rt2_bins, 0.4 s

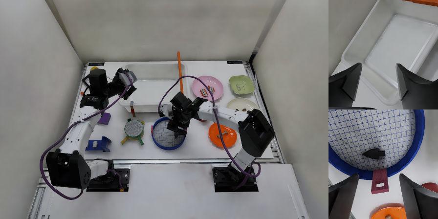R 229 -47 81, 12 36 -93, 97 -22 4, 68. L 362 183 276, 68 -67 -31, -73 -55 -41, 57. Camera -201 36 959, 52 0 -85, -1 -100 0

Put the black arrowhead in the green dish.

0 125 129 119 130 129 127 54 128 128 128 128 128 128 87
